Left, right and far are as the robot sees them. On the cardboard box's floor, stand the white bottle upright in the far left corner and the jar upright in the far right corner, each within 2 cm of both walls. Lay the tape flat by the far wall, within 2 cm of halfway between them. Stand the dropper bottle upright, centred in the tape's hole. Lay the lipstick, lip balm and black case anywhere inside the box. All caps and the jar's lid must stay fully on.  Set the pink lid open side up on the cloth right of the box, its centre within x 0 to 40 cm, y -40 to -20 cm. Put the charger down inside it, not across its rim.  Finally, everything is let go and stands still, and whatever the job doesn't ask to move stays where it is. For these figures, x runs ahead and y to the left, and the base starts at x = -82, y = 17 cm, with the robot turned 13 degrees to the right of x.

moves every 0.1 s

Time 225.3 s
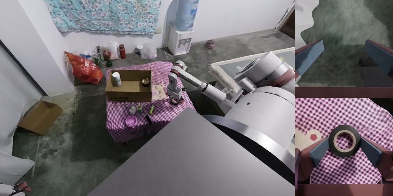C552 R546692394522594526577499437062e607635343 L346709260500600503575498566078e395648188 E458551

R484474510500494501490
R474471515500490500490
R465470519500486500490
R462469520501485501490
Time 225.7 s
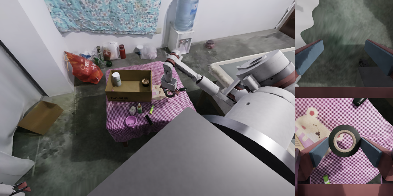C552 R534679400517594530587500451062e598633352 L346709260500600503575498566078e395648188 E458551

R463470519501486501490
R463470519500486500490
R463469520500485500490
R463469520501485501490
